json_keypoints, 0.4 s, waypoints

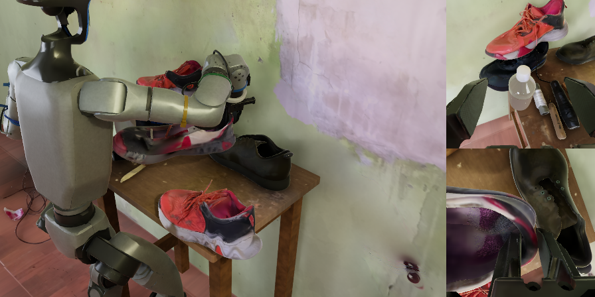R 335 -163 176, 18 23 -96, 87 -49 5, 17. L 230 269 212, 87 -40 -29, -40 -91 7, 82. Camera -494 -844 785, 64 54 -54, 65 -76 0
{"right": {"points": [312.8, -190.8, 290.4, 318.8, -154.5, 174.7, 350.9, -172.4, 176.6]}, "left": {"points": [125.6, 317.4, 245.8, 209.6, 222.5, 215.2, 250.3, 315.6, 207.8]}}

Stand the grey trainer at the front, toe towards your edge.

{"right": {"points": [327.8, -112.5, 285.3, 342.1, -76.8, 171.2, 361.6, -79.8, 174.5]}, "left": {"points": [125.6, 317.4, 246.0, 209.5, 222.4, 215.4, 250.3, 315.3, 208.1]}}
